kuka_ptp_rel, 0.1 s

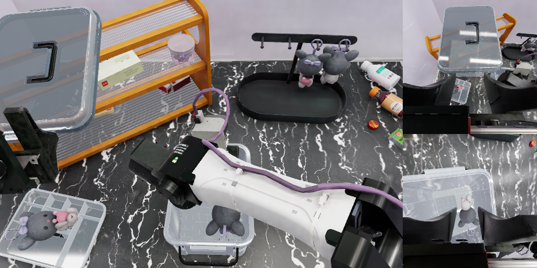R joints 60 122 104 -67 44 64, 292 3 99, 63 -31 -71, -19 -95 24, 53. L joints -32 45 72 -48 -35 -13, 226 268 359, 95 9 -28, 9 -100 0, 69. Camera 4 0 705, 56 7 -83, 4 -100 -6

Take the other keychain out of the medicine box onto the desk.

R: PTP_REL {A1 -0.18, A2 0.44, A3 -1.72, A4 1.53, A5 0.00, A6 0.06}
R: GRIP(51.9)
L: GRIP(29.0)
